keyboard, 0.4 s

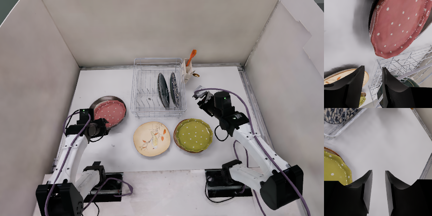R 220 765 488, -27 56 79, 66 -49 57, 23. L -285 845 404, -6 87 48, -21 -48 85, 29. Camera 968, 0 86 52, 100 1 0

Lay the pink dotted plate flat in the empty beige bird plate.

R> w2 x1 L> a2 f10 w15 i4 x1
